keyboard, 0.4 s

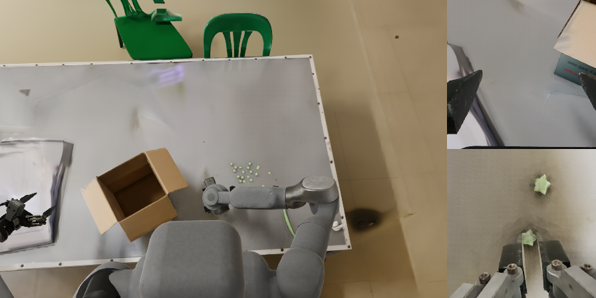R -17 1438 332, -4 100 8, 93 0 36, 15. L -617 1179 305, 38 59 71, 87 3 -49, 88. Camera 1453, 1 92 39, 100 -1 0

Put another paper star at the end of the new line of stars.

R> d1 r13 w1 z14
